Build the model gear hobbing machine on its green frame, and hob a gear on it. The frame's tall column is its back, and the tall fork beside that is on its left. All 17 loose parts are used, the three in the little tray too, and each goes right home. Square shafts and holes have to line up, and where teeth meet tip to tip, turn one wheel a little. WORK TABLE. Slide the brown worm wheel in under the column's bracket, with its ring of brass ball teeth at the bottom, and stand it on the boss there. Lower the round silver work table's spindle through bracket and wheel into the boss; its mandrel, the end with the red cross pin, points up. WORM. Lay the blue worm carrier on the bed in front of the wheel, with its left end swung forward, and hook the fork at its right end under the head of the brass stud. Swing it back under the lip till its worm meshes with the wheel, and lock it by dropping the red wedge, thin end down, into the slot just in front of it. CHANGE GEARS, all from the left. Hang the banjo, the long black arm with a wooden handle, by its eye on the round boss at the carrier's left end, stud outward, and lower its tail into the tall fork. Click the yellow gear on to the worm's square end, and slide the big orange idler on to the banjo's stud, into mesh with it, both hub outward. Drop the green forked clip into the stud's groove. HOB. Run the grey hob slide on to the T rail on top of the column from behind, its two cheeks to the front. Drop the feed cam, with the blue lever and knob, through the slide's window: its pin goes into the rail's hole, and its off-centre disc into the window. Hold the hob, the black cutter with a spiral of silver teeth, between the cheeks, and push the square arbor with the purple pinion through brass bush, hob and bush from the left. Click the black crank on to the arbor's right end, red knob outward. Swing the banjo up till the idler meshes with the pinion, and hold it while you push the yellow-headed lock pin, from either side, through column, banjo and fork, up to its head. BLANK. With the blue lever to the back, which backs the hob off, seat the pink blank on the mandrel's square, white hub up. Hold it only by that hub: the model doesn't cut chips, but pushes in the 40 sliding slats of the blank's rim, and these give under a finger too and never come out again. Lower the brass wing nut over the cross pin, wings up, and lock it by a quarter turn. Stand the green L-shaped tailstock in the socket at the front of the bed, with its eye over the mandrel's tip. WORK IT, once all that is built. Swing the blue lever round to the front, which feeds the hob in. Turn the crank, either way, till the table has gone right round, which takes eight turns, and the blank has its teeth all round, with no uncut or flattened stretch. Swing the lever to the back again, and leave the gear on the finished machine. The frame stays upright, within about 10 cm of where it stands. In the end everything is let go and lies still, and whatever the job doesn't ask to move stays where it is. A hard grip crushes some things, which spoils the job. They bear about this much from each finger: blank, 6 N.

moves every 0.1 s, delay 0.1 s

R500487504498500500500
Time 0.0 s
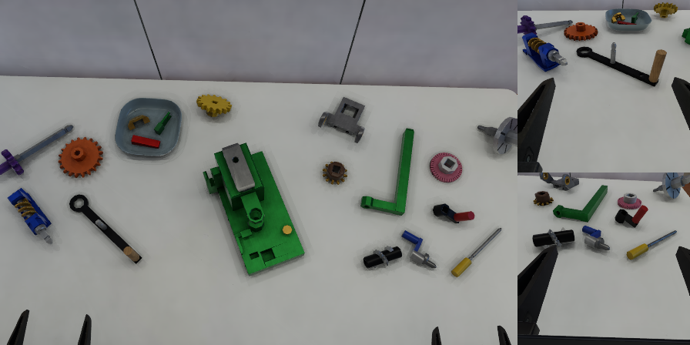C569 R582702258500506600600498500098 L418702263507506600600499493097

R499474509497500500500
R500461521494500500500
R501459530490501500500
R499465543487500501481
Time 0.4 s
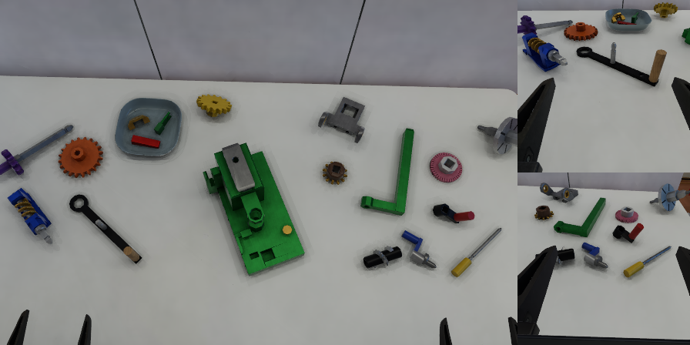C569 R582690262501508600600497499098 L418702263507506600600499493097

R501470551486500501481
R502485551485501501489
R506495549486503500500
R501500545487500500500
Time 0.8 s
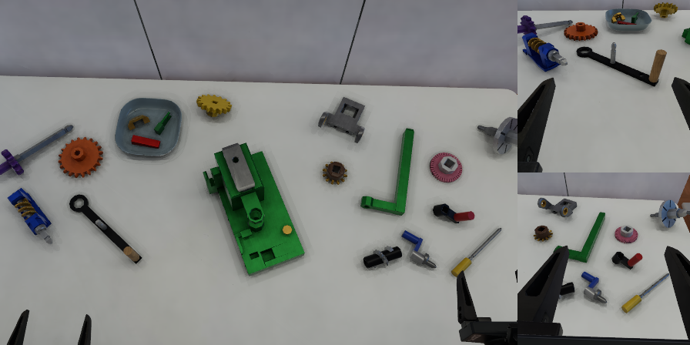C569 R582676278501519598600498499079 L418702263507506600600499493097

R500504530490499501500
R497508530491498500500
R495510534490498500500
R493513540488497500500
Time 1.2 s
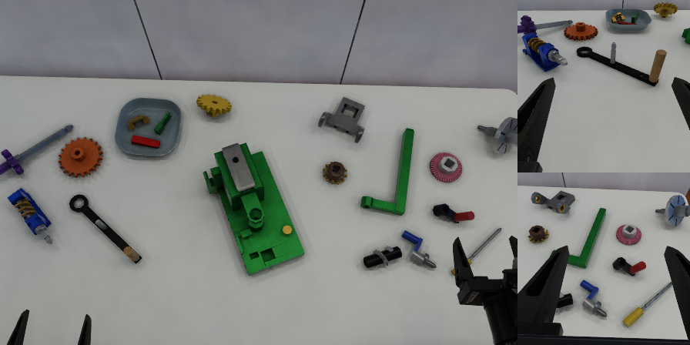C569 R582677289500530595600499500079 L418702263507506600600499493097

R494511528491497500500
R489518523491495499500
R482521523490493499500
R476523527489492499500
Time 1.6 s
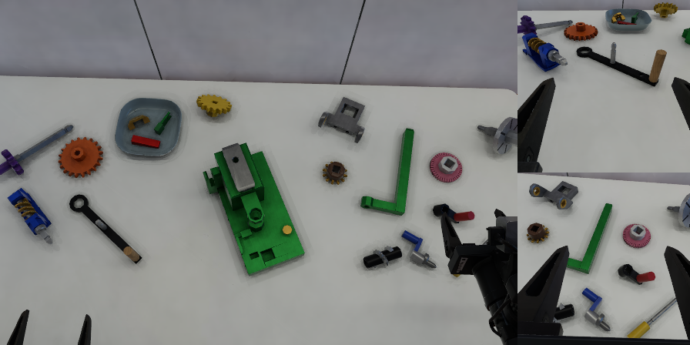C569 R579680300496539592600498505079 L418702263507506600600499493097

R482518519492494499500
R480520515492493499500
R475521515492491498500
R470523518491490498500
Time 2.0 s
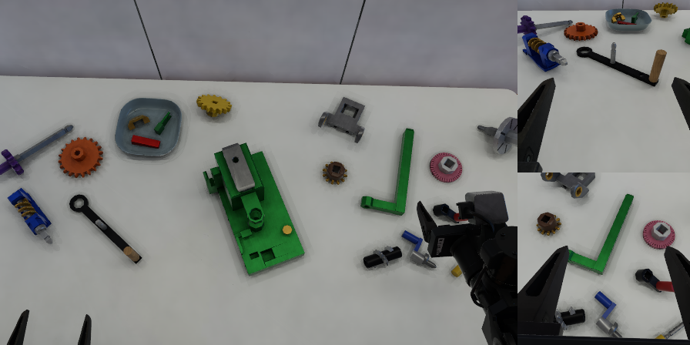C569 R572686307489548587599498514079 L418702263507506600600499493097

R478519513493493499500
R478520512493492498500
R474522514493491498500
R469524517491490498500
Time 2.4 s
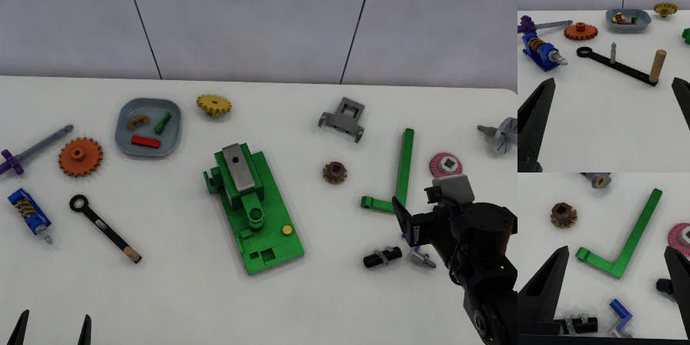C569 R564692312482555581597497524079 L418702263507506600600499493097

R478520512493492498500
R478521512493493498500
R475523514492492499500
R471525516491490499500
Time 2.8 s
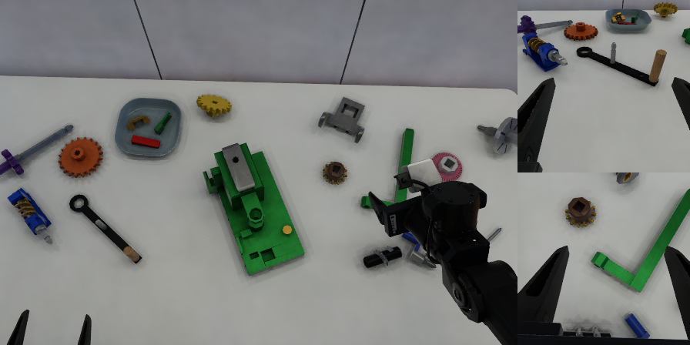C569 R555698317475562575594497534079 L418702263507506600600499493097

R481521511493493498500
R485522509495495498500
R485521508496496499500
R485520507496496500500
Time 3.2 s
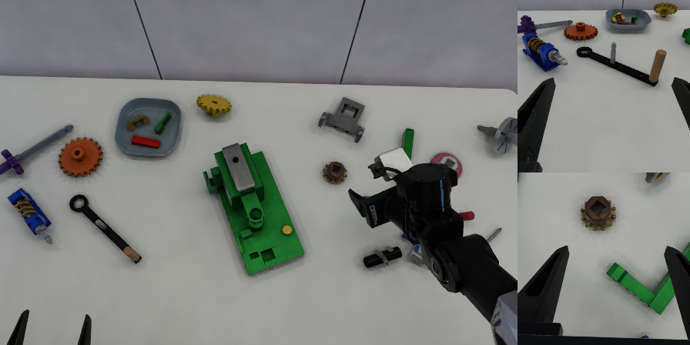C569 R548705321471568567591498541079 L418702263507506600600499493097

R487517506496496500500
R491512505497497499500
R494510504
R495509503
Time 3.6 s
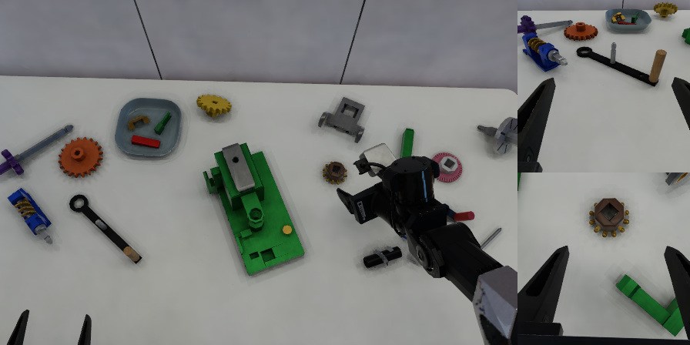C569 R544710324469570564589499545079 L418702263507506600600499493097

R496510502
R496509502499499500500
R497509501
R497509502
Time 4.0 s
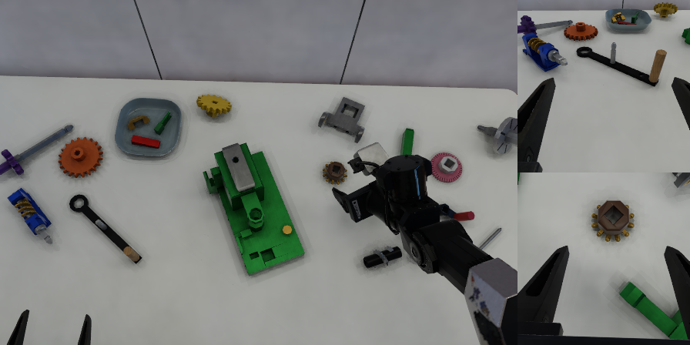C569 R542712325468571563589499546079 L418702263507506600600499493097

R498507501499499500500
R499505500
hold
hold
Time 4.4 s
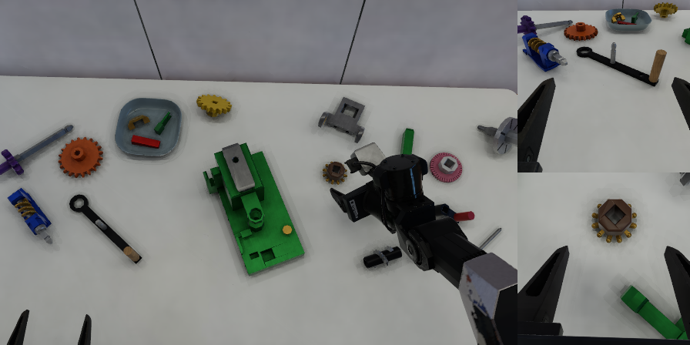C569 R542714326468571562589499546079 L418702263507506600600499493097

hold
hold
R496507507500499500485
R492514513501499499485
R493515511500499499491
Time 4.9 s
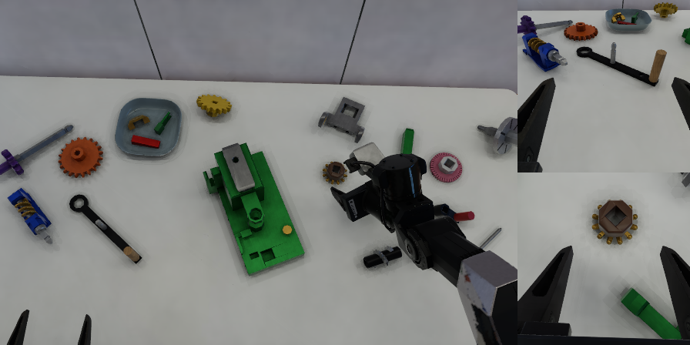C569 R541716327468571562588499547069 L418702263507506600600499493097

R493516509
R493514510
R493513510
R495512508
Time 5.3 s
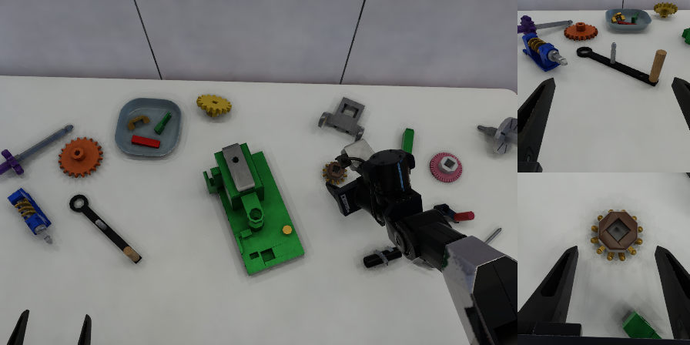C569 R539720331467571562588499548064 L418702263507506600600499493097

R497510506
R497508505
R497507505
R496506506
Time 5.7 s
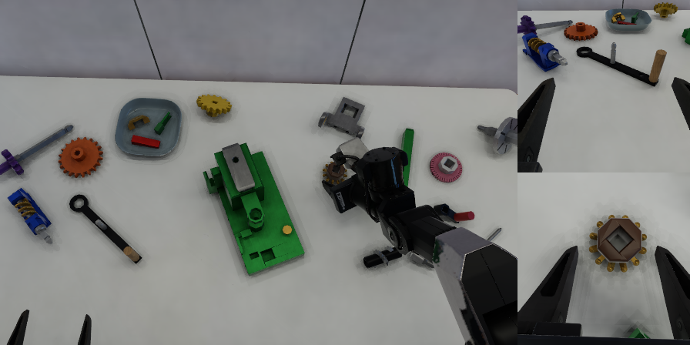C569 R538724333467572561588499548064 L418702263507506600600499493097

R496506506
R497505505
R498504502500500500460
R499502501500500500460
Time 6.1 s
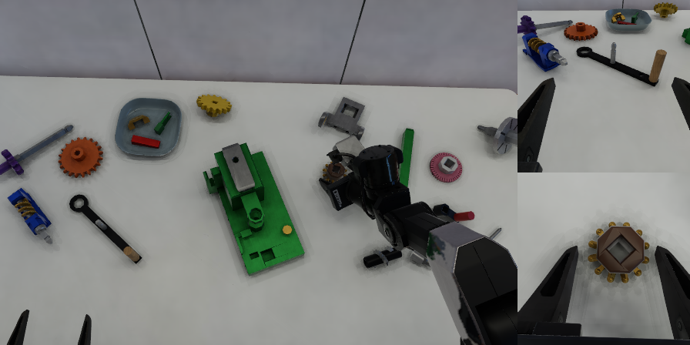C569 R537725334467572561588499548057 L418702263507506600600499493097

R500500500500500500460
R500500500500501500466
R500500500500501500466
R500500500500500500466
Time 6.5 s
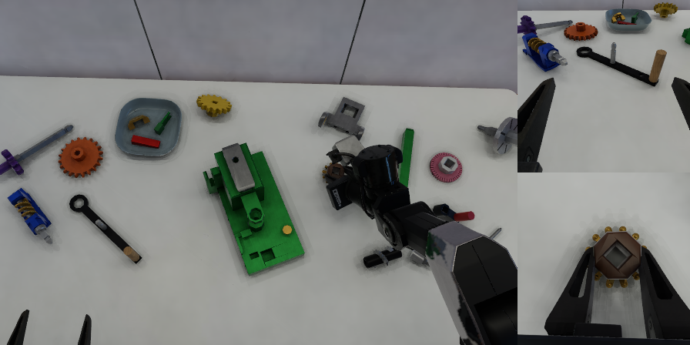C569 R537725335467571562588499548034 L418702263507506600600499493097

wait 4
R500487500 L500488506498500500500
R500475501 L499476511495500500500
R490464494 L498465523492500500500
R480458487502499501490 L499461531491500500500
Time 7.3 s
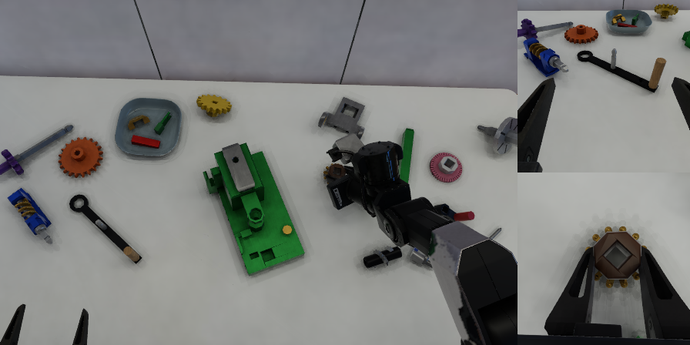C569 R537722334468574560588499548034 L418696266507510599600498493097

R471469477501497501490 L500469535491500500500
R468480474501496501490 L496477535492498500500
R468489471500495500490 L499482534492500501500
R470493469500495500490 L506487536492503500500
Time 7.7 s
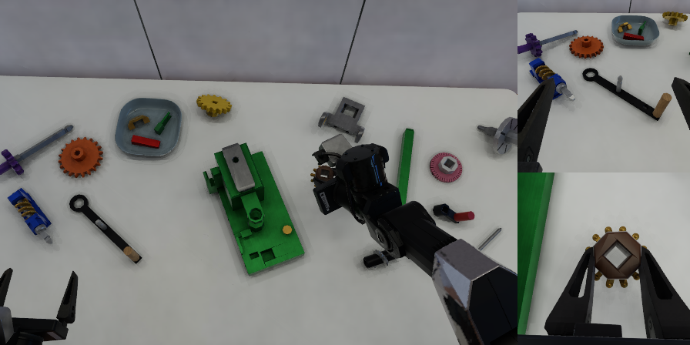C569 R528713327467573560587500549034 L417685279506521598600498495097

R471494467500496500490 L503491538492501500500
R472495466500496500490 L503495538491501500500
R472494465500495501490 L514496532494506500500
R473495464500495501490 L526499526496510500500
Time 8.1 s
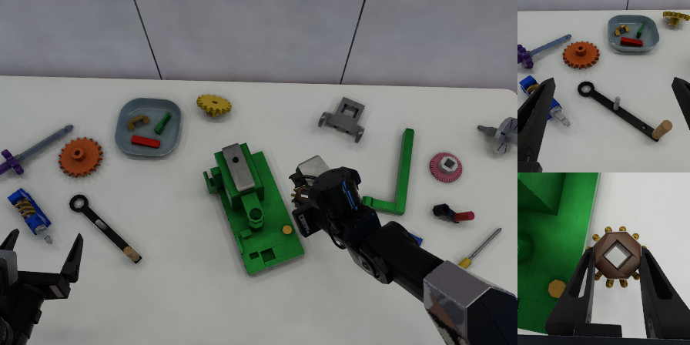C569 R518713316466574558586500551034 L418682293508531595600498492097

R475496466501495500490 L531500521498511501500
R477497469501495500490 L535499514500512501500
R479497471500496501490 L538499507501513500500
R481498473500497501490 L540499504501513500500
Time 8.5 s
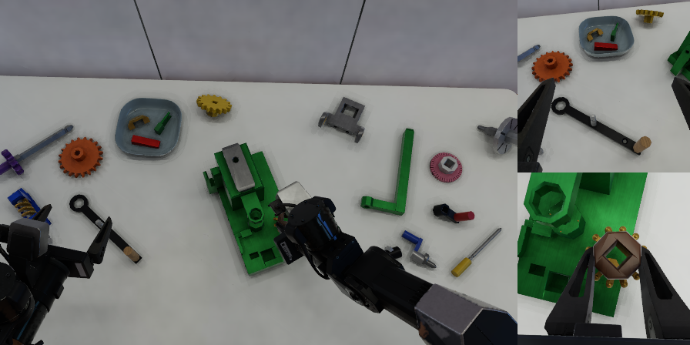C569 R510712305464574556584500555034 L430682300522534592597498478097

R482499481501497500490 L540499499501513500500
R483501488501497500490 L541499496501513500500
R485503493 L540498493502513500500
R491503497 L539498490502513499500
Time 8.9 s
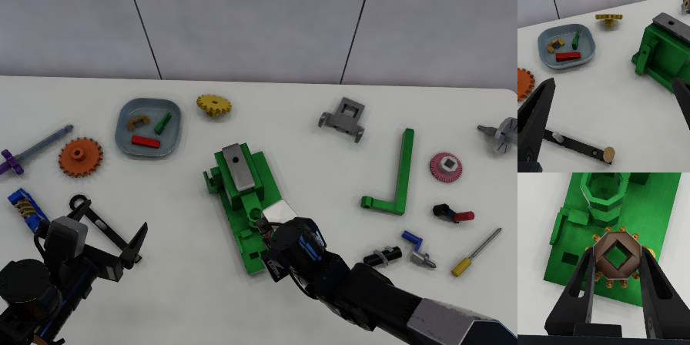C569 R505713299462574555582499557034 L445681299537532587592500462097

R495501499 L539498486502513499500
R498500500 L538498485502512499500
R498499500 L536499482502512499500
R499498500 L535500479502513499500
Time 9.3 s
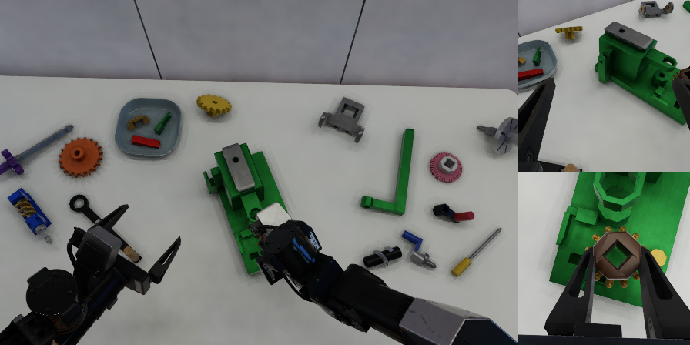C569 R503714298462575555582499557034 L460679294551528582585500447097

R499498500 L533499478502512499500
L520500487501507499500
L516500487501506499500
L516499486501506499500
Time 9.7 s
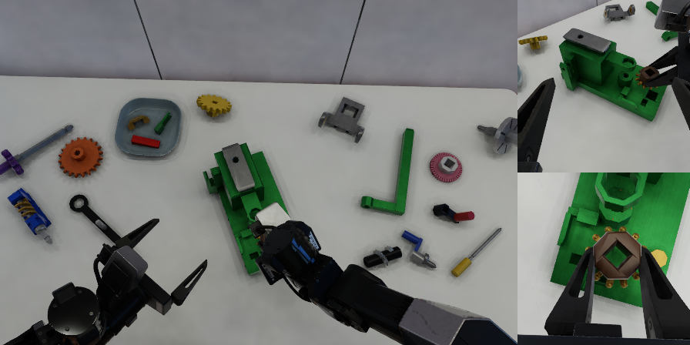C569 R503714298462575555582499557034 L470679287561525575578500437097

L517499485501507499500
L514500488501506499500
L509501492500503500500
L507501493500502500500
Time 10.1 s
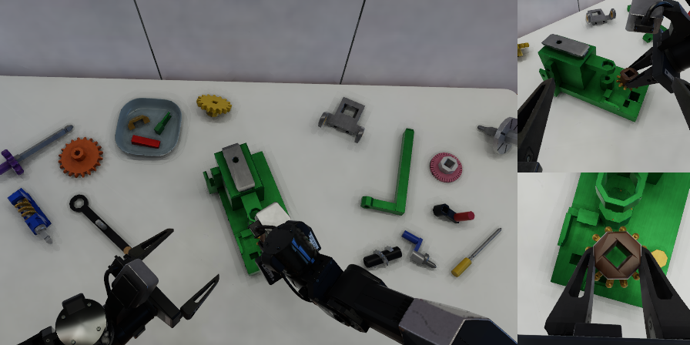C569 R503714298462574555582499557034 L475678283567523571573500431097

L506500493500503500500
L506500493500503499500
L506500494501503499500
L506500493
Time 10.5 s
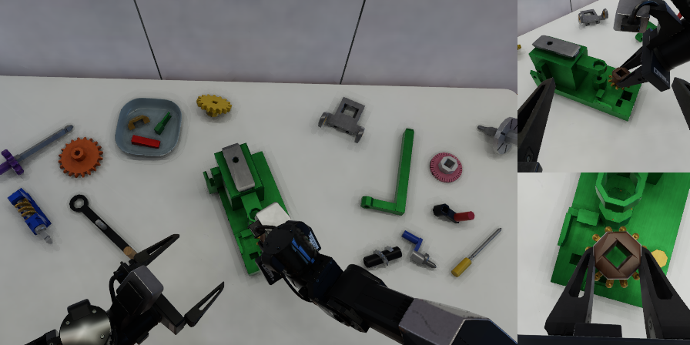C569 R503714298462574555582499557034 L477678280569522569570500429097

L506500493500502500500
L505500495
L502500498
hold
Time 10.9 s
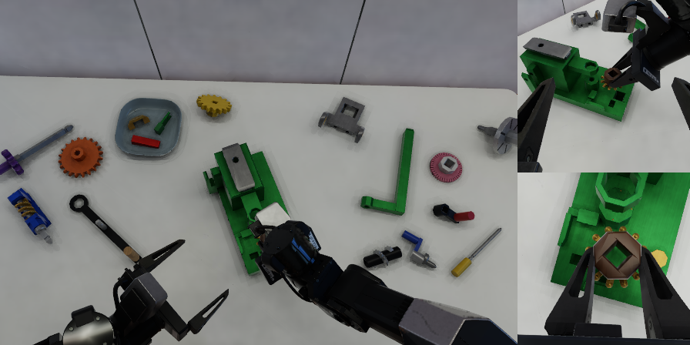C569 R503714298462574555582499557034 L479678278571522567569501427097

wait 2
R498498503501500501490
R496496506502500502490
R495497508
R496500509
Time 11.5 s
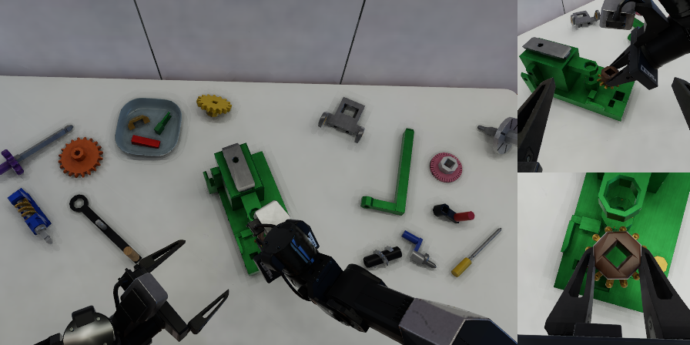C569 R502712299461573556582500557034 L479678278571522567569500427097

R495502510
R495503510
R493502513
R494501512
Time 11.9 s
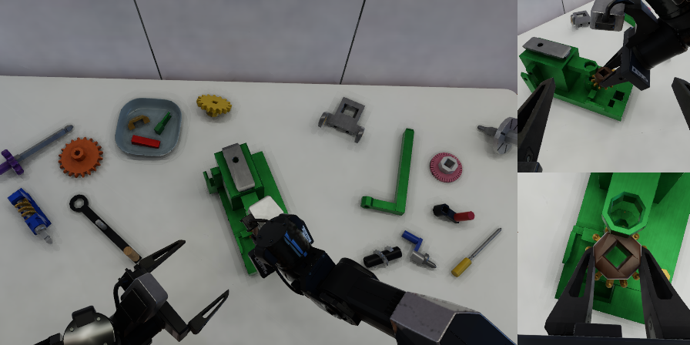C569 R499713302461573556582499557034 L479678278571522567569500427097

R497501508
R498501507
R498501507
R499501507
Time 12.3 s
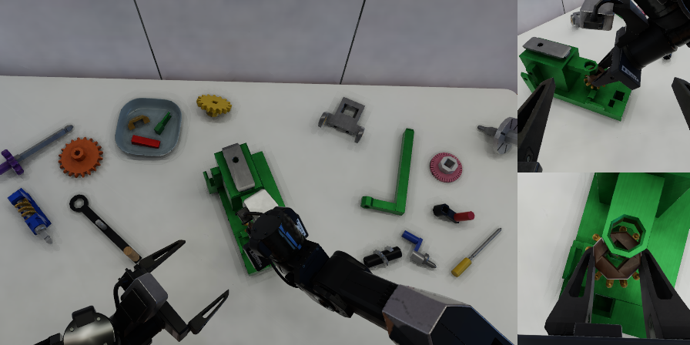C569 R497713304461573557582499557034 L479678278571522567569500427097

R498501507
R498501507
R498501506
R499501504
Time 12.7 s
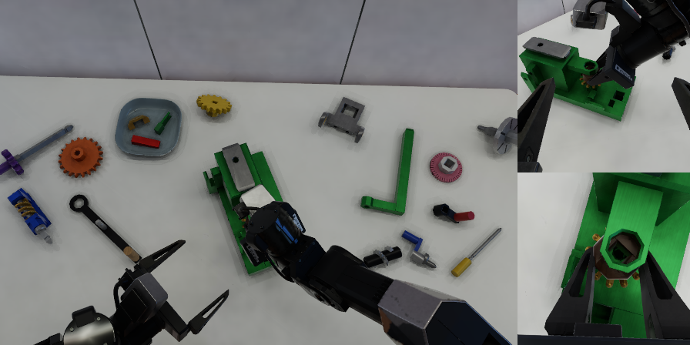C569 R496713306461573557582499557034 L479678278571522567569500427097

R500500502
hold
hold
R501499502
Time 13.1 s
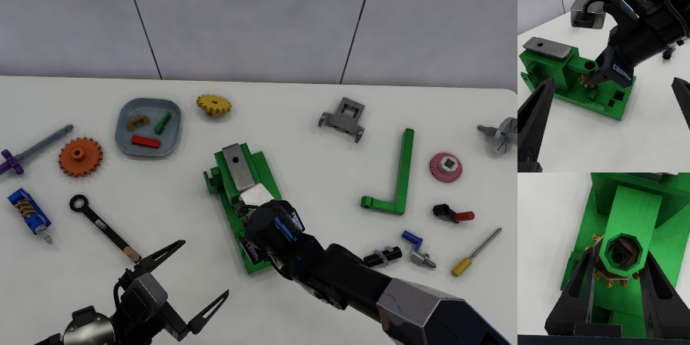C569 R496713307461573557582499557034 L479678278571522567569500427097

R502500503
R502500503
R502500502
hold
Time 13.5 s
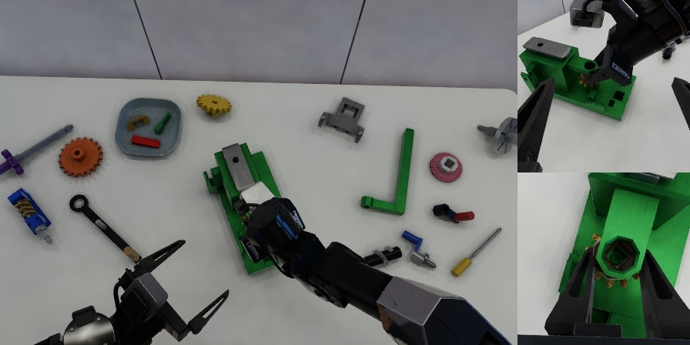C569 R496713307461573556582500557034 L479678278571522567569500427097

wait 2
R501501500500500499524
R501501500500500499524
R500500500500500500520
hold
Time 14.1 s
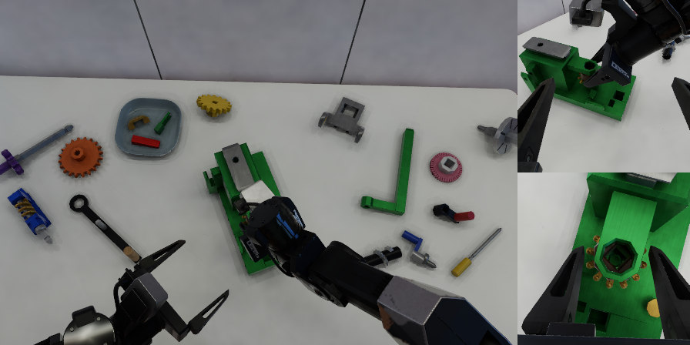C569 R496712308461572557582499557055 L479678278571522567569500427097

hold
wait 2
R504495495
R507488490
R510479485
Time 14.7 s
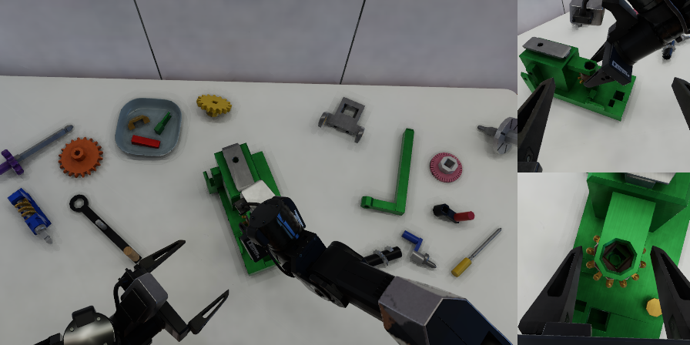C569 R497711307461572557582500557057 L479678278571522567569500427097

R511474481
R507479487
R501487493
R499495497
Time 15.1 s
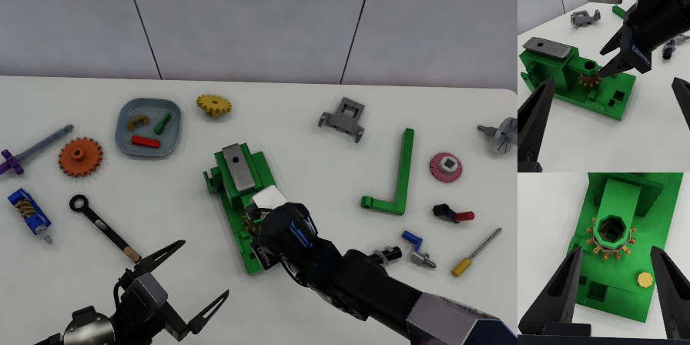C569 R501705303461572557582500557057 L479678278571522567569500427097

R499499497
R499500497
R499500498
hold
hold
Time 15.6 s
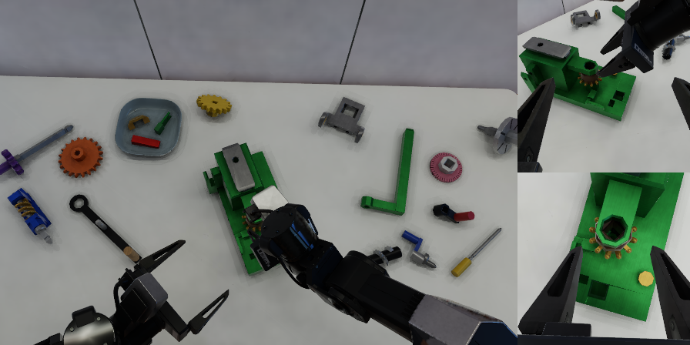C569 R501704303460572557582500557057 L479678278571522567569500427097

hold
R505486500500503501500
R511473500499505501500
R519468507500510505500
R527470515501515507500
R526481514501513505500
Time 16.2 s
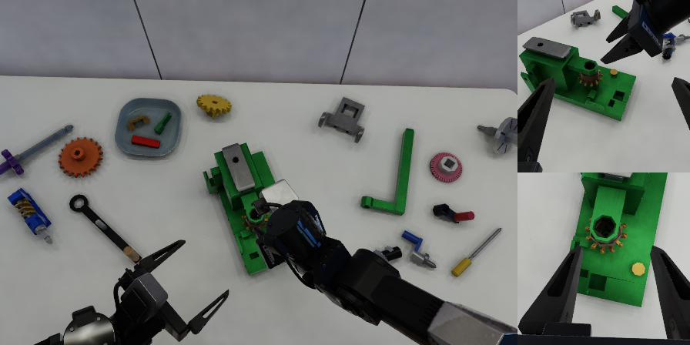C569 R505697303464572559587503549057 L479678278571522567569500427097

R528488516500514505514
R533491519500517507514
R526493515500513504507
R528496515500513504500
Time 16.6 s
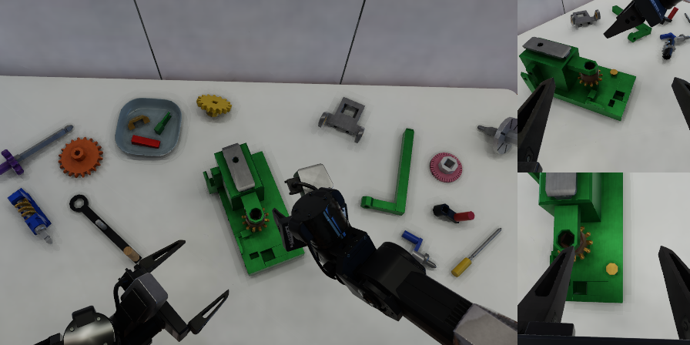C569 R515693308470570564594510532070 L479678278571522567569500427097

R532497518500517507500
R526498514501513504500
R528499513501513504500
R532501515501516507500
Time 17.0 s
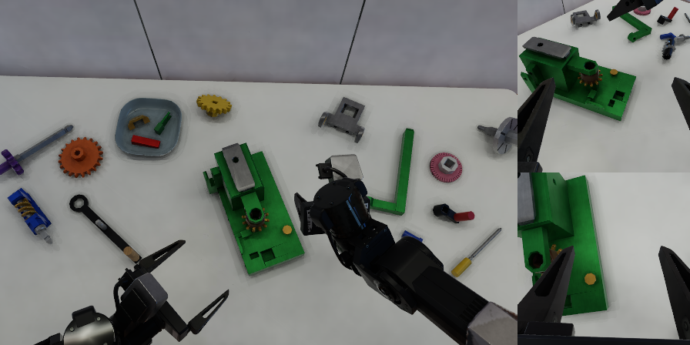C569 R524693312478569569597516515070 L479678278571522567569500427097

R526501512501512504500
R528500512501513504500
R533500514501517507500
R540502516501520508500
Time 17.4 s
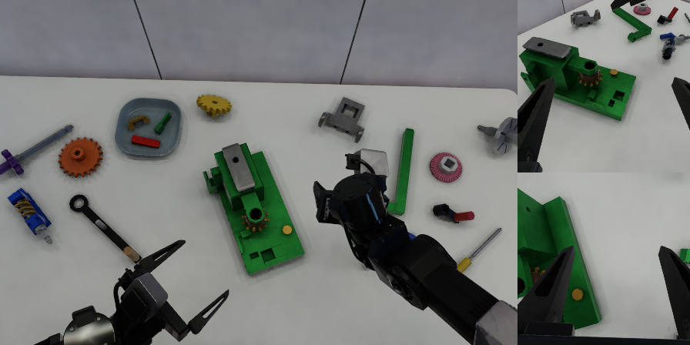C569 R533694316485567572597524498070 L479678278571522567569500427097

R541502516501520507500
R541502516501521507500
R541501517501521508500
R540502517500520508500
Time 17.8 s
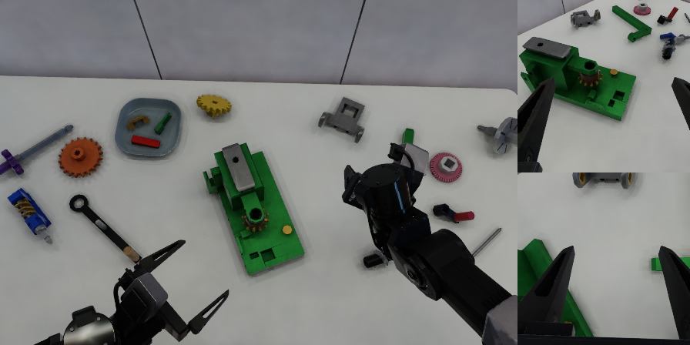C569 R547695322498566575590535473070 L479678278571522567569500427097

R541503517500520507500
R540503517500520507500
R540503517500521507500
R540504518500521507500
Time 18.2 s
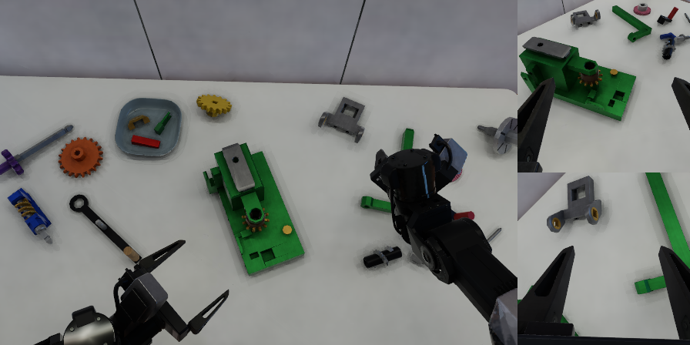C569 R560695327510565575575545451070 L479678278571522567569500427097

R540505518499520507500
R541506518499520507500
R542506518499521507500
R543507518499521507500
